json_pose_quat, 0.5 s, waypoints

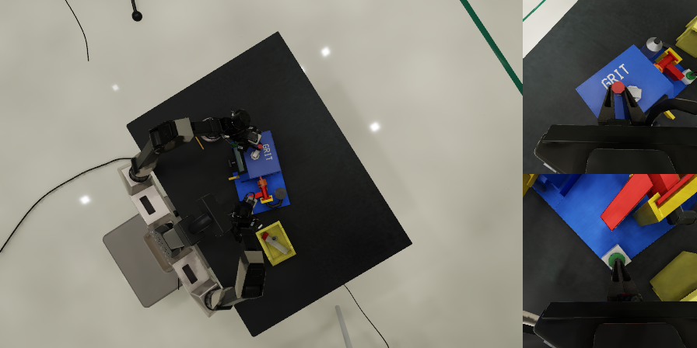R 278 -71 45, 28 18 -94, 54 -84 -1, 0. L 471 136 157, 41 -65 -64, -84 -54 2, 18. Camera 382 -31 1459, 3 5 -100, 85 -52 0
{"right": {"position": [0.278, -0.071, 0.045], "rotation": [0.050, -0.947, -0.275, -0.162], "gripper": 0.000}, "left": {"position": [0.471, 0.136, 0.157], "rotation": [0.209, 0.797, -0.430, 0.369], "gripper": 0.018}}

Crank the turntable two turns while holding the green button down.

{"right": {"position": [0.276, -0.072, 0.040], "rotation": [0.044, -0.947, -0.278, -0.153]}, "left": {"position": [0.474, 0.134, 0.155], "rotation": [0.201, 0.795, -0.432, 0.375], "gripper": 0.000}}
